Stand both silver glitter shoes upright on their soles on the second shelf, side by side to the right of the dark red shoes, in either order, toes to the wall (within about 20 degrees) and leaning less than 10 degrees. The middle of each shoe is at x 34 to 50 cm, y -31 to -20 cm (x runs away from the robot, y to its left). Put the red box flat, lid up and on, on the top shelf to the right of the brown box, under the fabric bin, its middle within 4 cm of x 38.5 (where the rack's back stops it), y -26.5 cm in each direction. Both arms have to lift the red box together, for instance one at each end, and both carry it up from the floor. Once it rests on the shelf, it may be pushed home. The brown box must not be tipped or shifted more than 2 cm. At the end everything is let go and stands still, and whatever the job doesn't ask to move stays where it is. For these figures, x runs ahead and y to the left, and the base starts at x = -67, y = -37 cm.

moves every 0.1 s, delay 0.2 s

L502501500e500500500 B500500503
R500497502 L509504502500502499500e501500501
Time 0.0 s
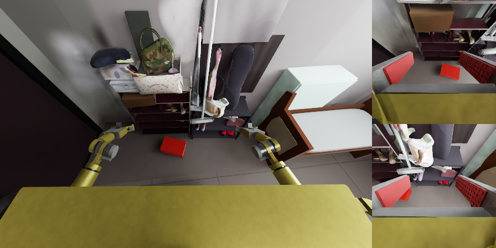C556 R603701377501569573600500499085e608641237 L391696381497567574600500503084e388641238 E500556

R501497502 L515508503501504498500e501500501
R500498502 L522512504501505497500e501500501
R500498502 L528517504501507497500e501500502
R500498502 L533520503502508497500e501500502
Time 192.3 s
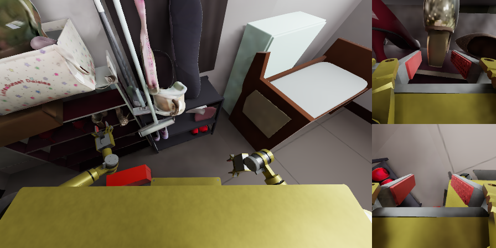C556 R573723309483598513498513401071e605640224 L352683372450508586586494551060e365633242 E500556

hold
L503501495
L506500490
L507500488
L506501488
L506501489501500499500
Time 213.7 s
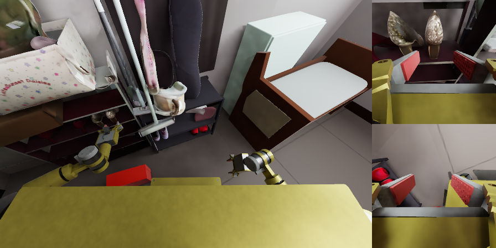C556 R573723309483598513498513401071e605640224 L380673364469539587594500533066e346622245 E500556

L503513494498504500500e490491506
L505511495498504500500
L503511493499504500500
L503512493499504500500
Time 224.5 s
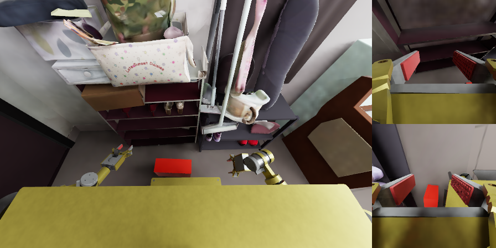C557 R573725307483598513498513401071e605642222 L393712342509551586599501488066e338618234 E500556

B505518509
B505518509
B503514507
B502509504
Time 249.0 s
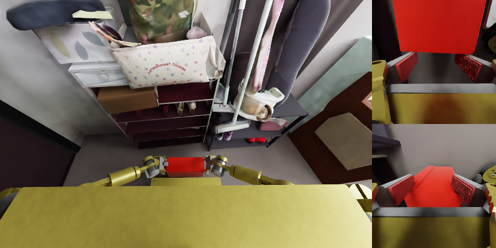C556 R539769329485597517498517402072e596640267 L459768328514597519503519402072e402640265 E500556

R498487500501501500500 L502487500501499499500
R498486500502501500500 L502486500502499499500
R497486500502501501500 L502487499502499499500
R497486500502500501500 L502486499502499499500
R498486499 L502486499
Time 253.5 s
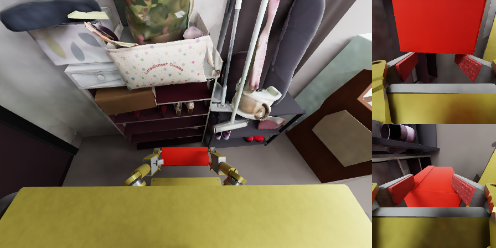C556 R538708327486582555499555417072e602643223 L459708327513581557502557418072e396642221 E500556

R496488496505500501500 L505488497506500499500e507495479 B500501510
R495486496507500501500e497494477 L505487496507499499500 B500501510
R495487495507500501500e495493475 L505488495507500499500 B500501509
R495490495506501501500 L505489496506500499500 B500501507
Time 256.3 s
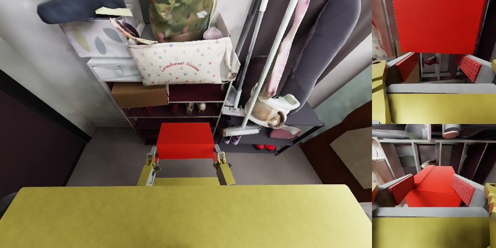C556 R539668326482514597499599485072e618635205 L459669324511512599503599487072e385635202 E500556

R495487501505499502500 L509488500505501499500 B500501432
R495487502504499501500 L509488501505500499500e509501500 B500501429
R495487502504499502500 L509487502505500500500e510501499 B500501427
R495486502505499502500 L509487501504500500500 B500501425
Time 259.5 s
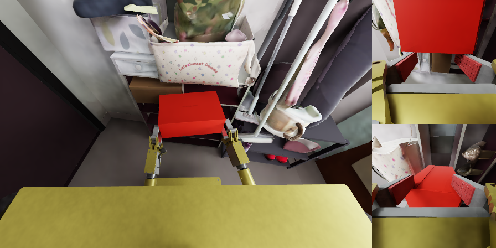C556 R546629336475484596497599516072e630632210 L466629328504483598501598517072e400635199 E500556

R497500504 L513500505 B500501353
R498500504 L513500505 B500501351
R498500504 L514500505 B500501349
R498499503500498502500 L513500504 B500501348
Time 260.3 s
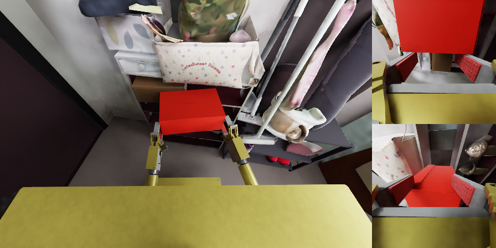C556 R546629340473484595497599516072e631633215 L467629332503482598500598518072e402636201 E500556

R498499501 L514500502 B500501340
R498500501 L513500503 B500501338
R497500501e503500507 L513500503 B500501336
R497500501e504500508 L513500502 B500501333
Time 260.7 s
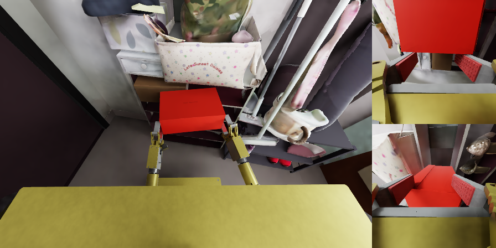C556 R546628341474484595497599516072e632633216 L467629333503482598500598518072e402636202 E500556

R496500501 L512500502 B500501331
R496500501 L512501502e507502509 B500501329
R497499501 L512500502e507503509 B500501326
R497499501 L513499502 B500501323
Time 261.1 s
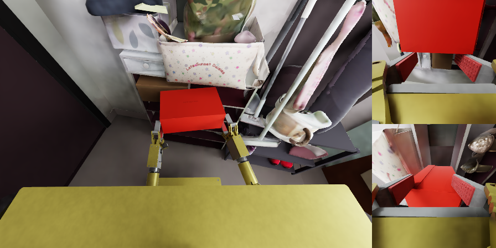C557 R549628347474484595497599516072e634632222 L469628339503482598500598518072e404636208 E500556

R497500501 L513500502 B500501321
R497500501 L513500502500500499500 B500501318
R497500500 L512500501 B500501315
R497500499 L513500501 B500501311
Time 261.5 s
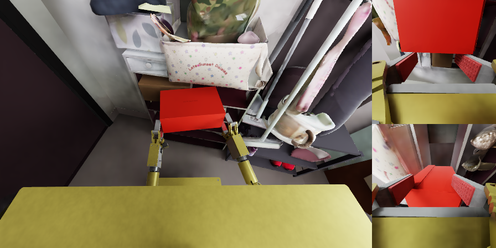C557 R549628348474484595497599516072e634632223 L469628339503482598500598518072e404636209 E500556

R496500499 L512501500 B500501308
R496500499 L512500500 B500501304
R496500498 L512500500 B500501301
R496500498 L512501500 B500501297
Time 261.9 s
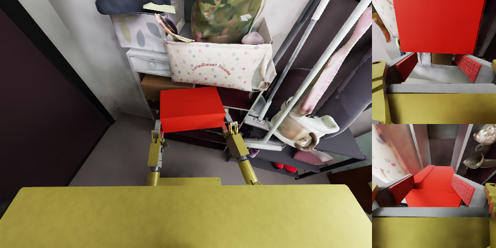C557 R548628349474484595497599516072e634632223 L469628339502482598501598518072e405636209 E500556

R496500499 L512500500 B500501294
R496500499 L512500500 B500501291
R496500498 L511500500 B500501287
R496501498 L511500500 B500501284
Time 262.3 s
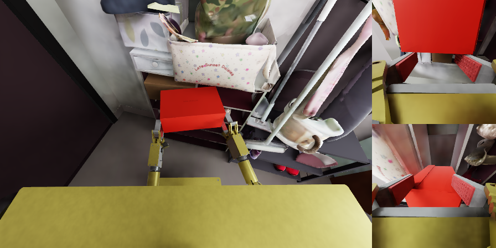C557 R549628349474484595497599516072e634632224 L469628339502482598501598518072e405636209 E500556

R495500499 L511500500 B500501280
R495500499 L511501500 B500501277
R495500499e501500503 L511501500 B500501273
R495500498 L511500500 B500501270
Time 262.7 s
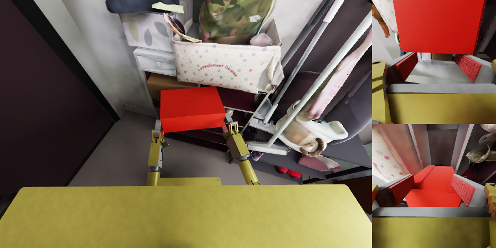C557 R549628349474484595497599516072e635632224 L470628339502482598501598518072e405636209 E500556

R494500498 L509500500 B500501266
R494500499 L509500500 B500501263
R493500499 L508500500 B500501261
R492499499 L508501500 B500501258
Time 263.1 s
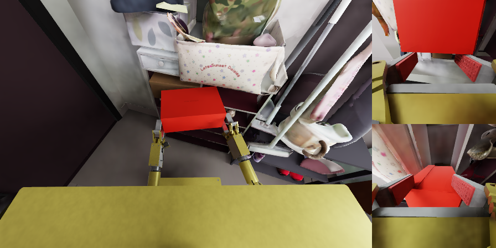C557 R550628348474484595497599516072e636632224 L471628340503482598501598518072e406636210 E500556

R492499499 L507500500 B500501256
R491500499 L507500499 B500501253
R490500499 L506501499 B500501251
R490499499 L506501500 B500501249
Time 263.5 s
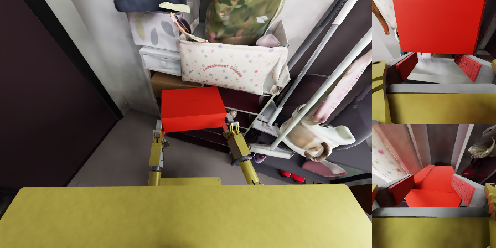C557 R550628348474484595497599516072e636631224 L471628340503482598500598518072e406636210 E500556

R489499499 L505500500 B500501247
R488500499 L504500499 B500501245
R488499500 L504501499 B500501244
R487499500 L504501499 B500501242
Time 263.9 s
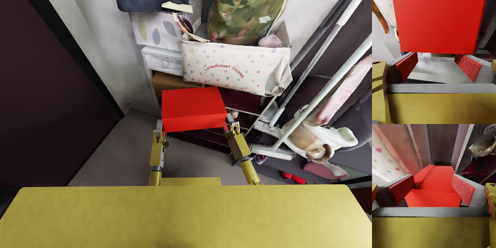C557 R551628348474484595497599516072e637631224 L472628340503482598501598518072e406636210 E500556

R487499499 L503500499 B500501240
R487499499 L503500500 B500501239
R487499500 L503500500 B500501238
R487499500 L503501499 B500501236
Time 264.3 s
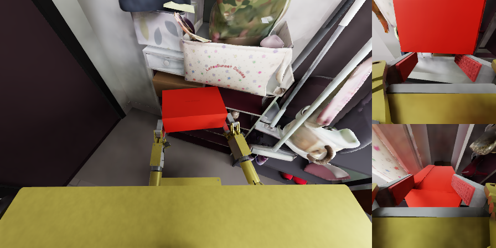C556 R550631349473484595497599516072e637634225 L471631340502482598500598518072e407639210 E500556

R487499499 L503501499 B500501234
R487499499 L503500499 B500501233
R488499500 L503500499 B500501231
R487499499 L503501499 B500501229
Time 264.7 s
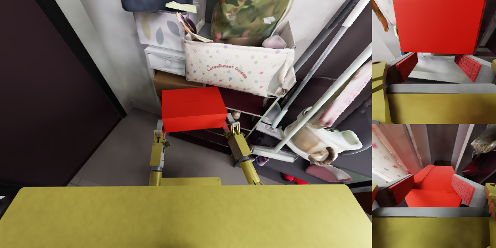C556 R550631349473484595497599516072e637634226 L471631340502482598500598518072e407639210 E500556

R487499499 L503501500 B500501226
R487499499 L503501500 B500501224
R487499499 L503500499 B500501222
R487499500 L503500499 B500501221
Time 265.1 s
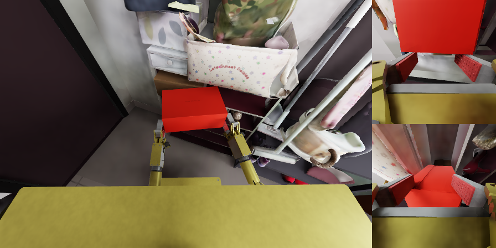C556 R550631349473484595497599516072e637634226 L471631340502482598500598518072e407639210 E500556

R487499500 L503501499 B500501219
R487499499 L503501499 B500501218
R488499499 L503501499 B500501216
R488499498 L503500499 B500501214
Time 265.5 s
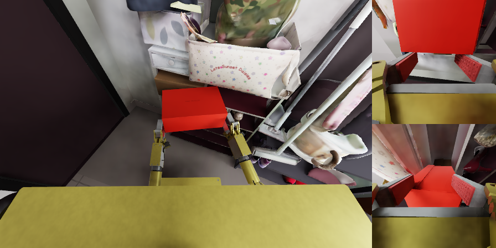C556 R550631349473484595497599516073e637634225 L471631340502482598500598518072e407639210 E500556

R488499498 L503500500 B500501212
R488500499 L503501500 B500501210
R487500500 L503501499 B500501209
R487499500 L503500499 B500501207
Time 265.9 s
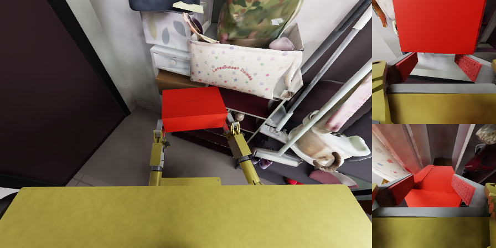C556 R550631349473484595497599516073e637634225 L471631340502482598500598518072e407639210 E500556

R486499500 L503500499 B500501206
R486499500 L503501499 B500501205
R486499500 L503501499 B500501205
R487499500 L503500500 B500501205
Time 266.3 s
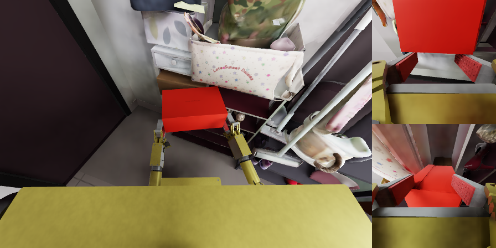C556 R551631349473484595497599516073e637634225 L471631340502482598500598518072e407639210 E500556

R487499494 L502500494 B500501205
R487499487 L502500489 B500501205
R488499484 L502501487 B500501205
R488500484 L502501487500502500500 B500501205
R488500485 L502501487 B500501205
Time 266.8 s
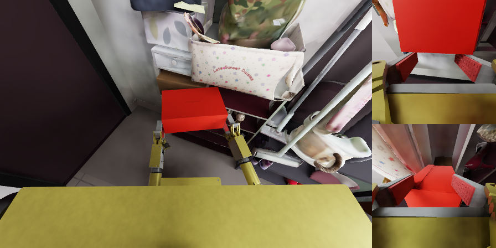C556 R550630345474483595497599517073e637634222 L471631336502481598500598519072e405639208 E500556

R489500486500500502500 L502501488 B500501204
R489500487 L502501490 B500501204
R489499491 L502501493 B500501203
R489500492 L502501494499502499500 B500501202
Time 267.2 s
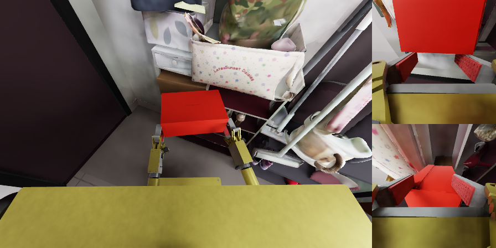C556 R550631340474483595497599517073e637633220 L470631332503481598500598519072e403638206 E500556

R489501491499500501500 L502502493 B500501201
R489501490 L501502493500502499500 B500501200
R489501491 L501502494 B500501199
R490501492 L502502495 B500501199
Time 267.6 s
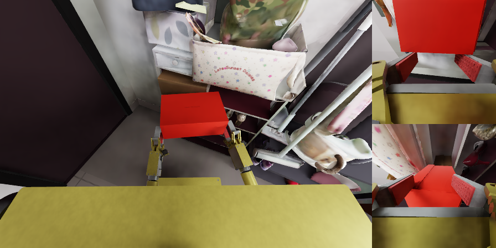C556 R549631337475483595498599517073e636633217 L470631330504481598501598519072e402638204 E500556

R490501493500500502500 L502502495 B500501198
R490501493e488503490 L502502495500502500500 B500501196
R490500493e489502490 L502502496 B500501195
R491500494 L502501496 B500501194
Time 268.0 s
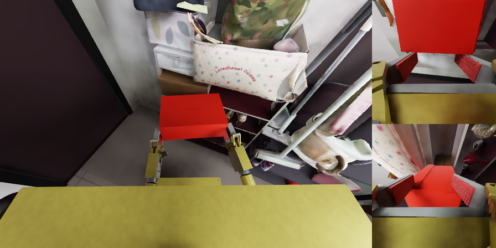C556 R549631334476483595498598517073e635633215 L469632328505481598501598519072e400637203 E500556

R491500495 L502501496 B500501192
R491500496 L503501496 B500501191
R491500496499500502500 L503501497 B500501190
R492500495 L503501497 B500501189
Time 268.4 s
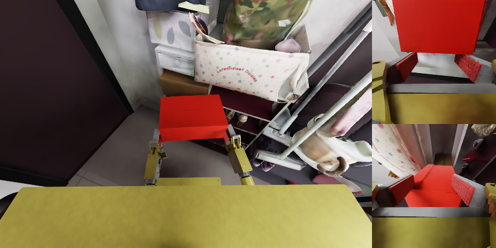C556 R548632333476483596498598517073e634633213 L469632327505481598501598519072e399637203 E500556

R491500495 L502501497500502499500 B500501187
R491501496 L502502497 B500501186
R492501497 L502501498e502498494 B500501184
R492500497 L503501498e503497493 B500501183
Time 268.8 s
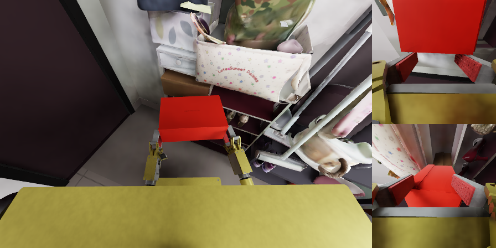C556 R548632332477483596498599517073e634633212 L469632326506481598501598519072e398637202 E500556

R492500496e491501493 L502501497 B500501181
R492500496e490501492 L503501497 B500501180
R492500496 L503501498 B500501178
R492500496 L503501498 B500501176
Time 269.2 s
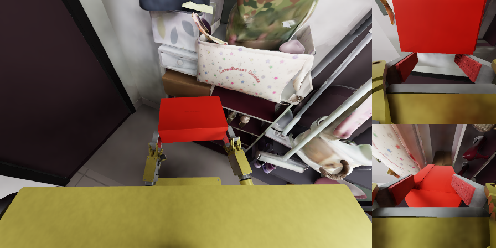C556 R548632331477483596498599517073e633632211 L468632325506481598501598519072e398636201 E500556

R492500496 L503501497 B500501174
R492500496500500502500 L503501497 B500501171
R492500497 L503501498 B500501169
R492500498 L503501499 B500501166
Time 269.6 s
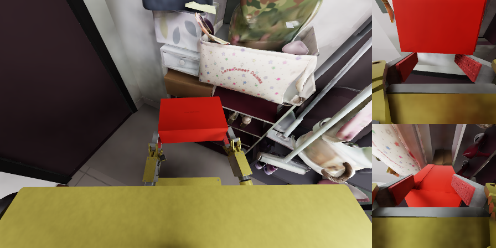C556 R548632330477483596498599517073e633632210 L468632325506481598501598519072e398636200 E500556

R492500499 L503501499 B500501163
R492500499 L503500499 B500501160
R492499498 L503500499 B500501156
R492500498 L503501499 B500501153
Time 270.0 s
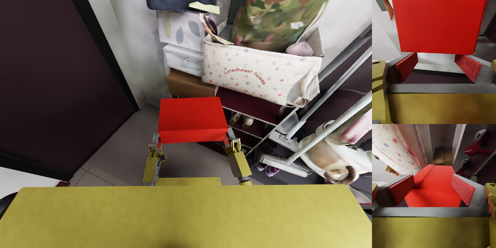C556 R548632330477483596498598517073e632632210 L468632325506481598501598519072e398636200 E500556

R492500499 L503501499 B500501150
R493499499 L503501499 B500501147
R493499499 L503500499 B500501145
R492500499 L503500499 B500501142
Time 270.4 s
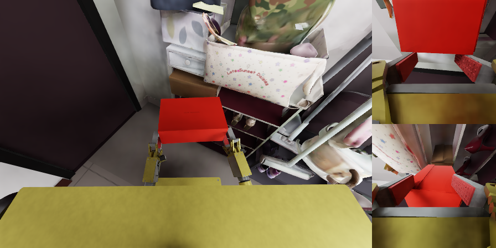C556 R548632330477483596498598517073e632632209 L468632325506481598501598519072e398636200 E500556

R493500498 L503501499 B500501139
R493500498 L504501499 B500501137
R493500499 L504500499 B500501135
R493500499 L504500499 B500501133
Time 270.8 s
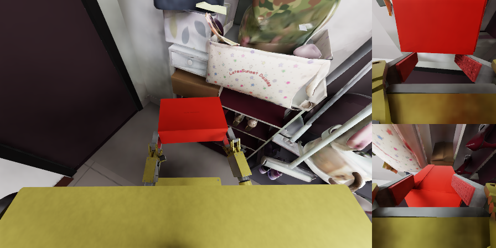C556 R547631335477483596498598517073e632632215 L468631329505481598501598519072e398635204 E500556

R493500499 L504501499 B500501131
R493500498 L504501499 B500501130
R493500498 L504500499 B500501128
R493500499 L504500499 B500501126
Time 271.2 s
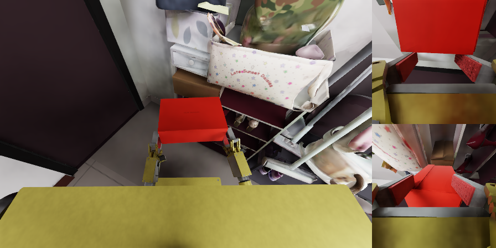C556 R547631335477483596498598517073e632632215 L467631329505481598501598519072e398635204 E500556

R493499499 L504501500 B500501124
R494500498 L504501500 B500501122
R493500498 L504500499 B500501120
R493500499 L504500499 B500501118
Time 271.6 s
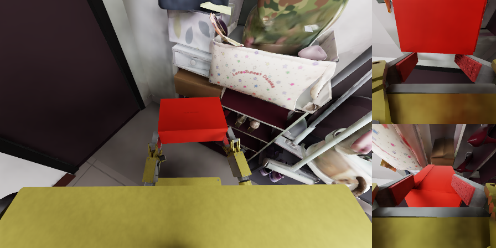C556 R546631329478483596498598517073e630632208 L466632324506481598501598519072e396635199 E500556

R493500499 L504501499 B500501116
R493500499 L504501499 B500501114
R493500498 L504500499 B500501112
R493500498 L504500499 B500501110
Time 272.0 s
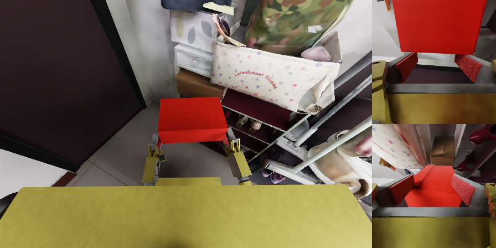C556 R546632329478483596498599517073e630632208 L466632324506481598501598519072e396635199 E500556

R494500499 L504501499 B500501107
R494500499 L504501499 B500501105
R494500499 L504500499 B500501103
R494500498 L504501499 B500501101
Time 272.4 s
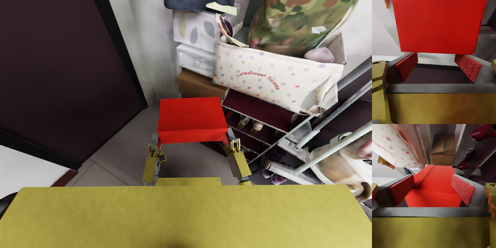C556 R546632329478483596498598517073e630632208 L466632324506481598501598519072e396635200 E500556

R494500498 L504501499 B500501099
R494500499 L504500499 B500501097
R494499499 L504500499 B500501095
R494500499 L504501499 B500501094
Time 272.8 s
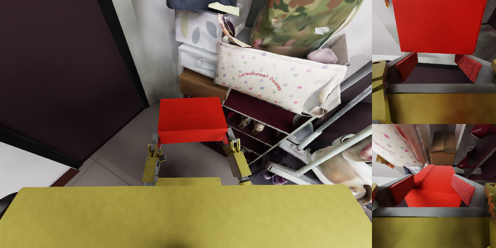C556 R546631329478483596498598517073e630632208 L467632324506481598501598519072e396635200 E500556

R494500499 L504501499 B500501092
R494500498 L505500499 B500501090
R494500498 L505500499 B500501088
R494500499 L504501499 B500501086
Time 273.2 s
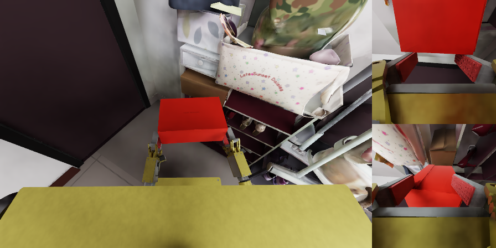C556 R546631329478483596498598517073e630632208 L467632324506481598501598519072e396635200 E500556

R494500499 L504501499 B500501084
R494500498 L504500499 B500501082
R494500498 L505500500 B500501080
R494500499 L504501500 B500501079
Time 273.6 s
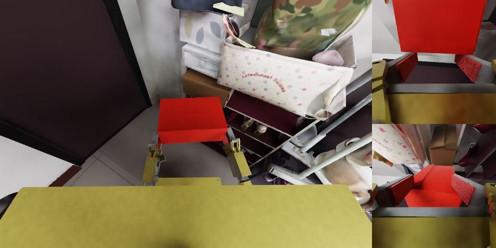C556 R546631329478483596498598517073e630632207 L467631324507481598501598519072e396635200 E500556

R494500499 L504501499 B500501078
R494500499 L505501499 B500501077
R494500499 L505501499 B500501077
R494500499 L505500499 B500501076
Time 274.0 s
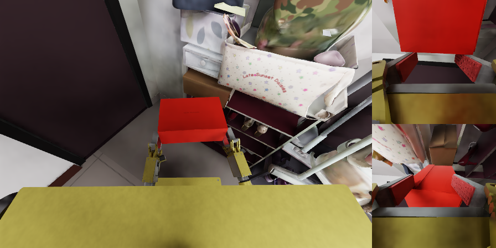C556 R546632328478483596498598517073e630632207 L467632324507481598501598519072e396635200 E500556

R494500499 L504500499 B500501076
R496500498 L502501499 B500501075
R496500498 L502501499 B500501074
R496500499 L503500499 B500501073
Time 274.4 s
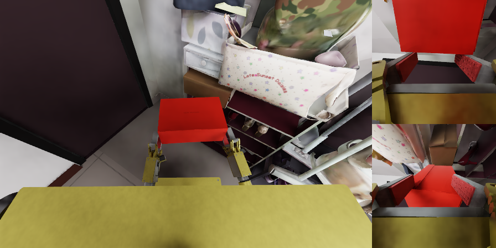C556 R546631329478483596498598517073e630632207 L467632324507481598501598519072e396635200 E500556

R496500499 L503500499 B500501072
R496500499 L503501499 B500501072
R497500499 L503501499 B500501072
R496500498 L503500499 B500501073
R496500498 L503501499 B500501074
R497500499 L503501499 B500501074
R497500499 L503500499 B500501074
R497500499 L503501499 B500501073
R497500499 L503501499 B500501071
R497501498 L503500499 B500501071
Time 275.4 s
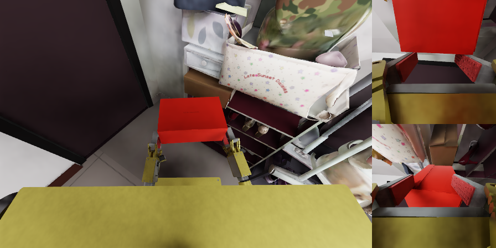C556 R546631329478483596498598517073e629632207 L466631324507481598501598519072e396635200 E500556

R497501498 L503501499 B500501069
R496500499 L503501499 B500501067
R497500499 L503500499 B500501065
R497500499 L503500500 B500501064
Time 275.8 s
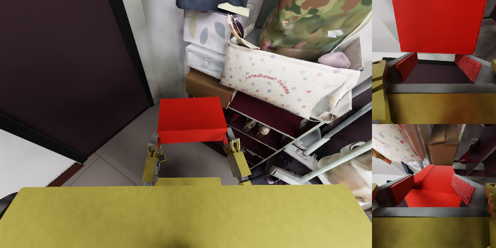C556 R546631329478483596498598517073e629632207 L466631324507481598501598519072e396635200 E500556

R497500499 L503501500 B500501062
R497500499 L503501499 B500501061
R496501498 L503501499 B500501060
R496500498 L504501499 B500501059
